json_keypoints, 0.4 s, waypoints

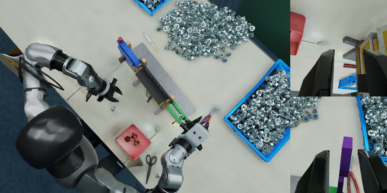R 366 -234 243, 91 3 -41, 3 -100 -1, 23. L 228 43 117, 22 -49 -84, 91 41 0, 24. Camera 201 -133 1013, 11 12 -99, 72 -69 0
{"right": {"points": [256.3, -236.8, 292.1, 365.4, -211.9, 243.6, 366.6, -255.2, 243.3]}, "left": {"points": [202.2, 101.7, 218.1, 248.6, 51.6, 117.0, 208.3, 33.5, 117.1]}}

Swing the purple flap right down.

{"right": {"points": [256.3, -238.3, 294.2, 366.0, -222.7, 246.5, 366.6, -247.5, 246.1]}, "left": {"points": [203.7, 103.3, 221.0, 237.6, 61.7, 111.4, 220.0, 25.6, 128.4]}}
